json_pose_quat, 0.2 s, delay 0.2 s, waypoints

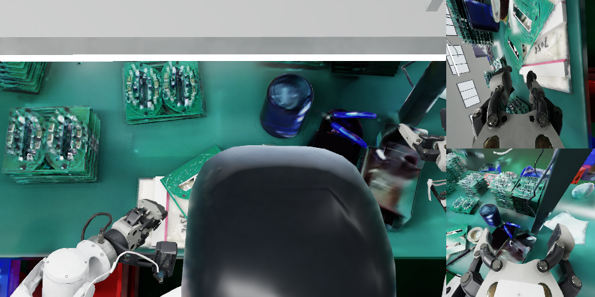R 452 -349 279, 92 25 -29, 27 -96 2, 120. L 321 173 79, 64 -56 -53, -53 19 -83, 28. Camera 8 33 1194, 38 0 -92, 0 -100 0
{"right": {"position": [0.452, -0.349, 0.279], "rotation": [0.073, -0.794, -0.117, -0.592], "gripper": 0.120}, "left": {"position": [0.321, 0.173, 0.079], "rotation": [0.154, -0.441, 0.757, -0.457], "gripper": 0.028}}

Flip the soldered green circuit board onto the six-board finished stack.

{"left": {"position": [0.310, 0.153, 0.067], "rotation": [0.180, -0.339, 0.815, -0.435], "gripper": 0.026}}
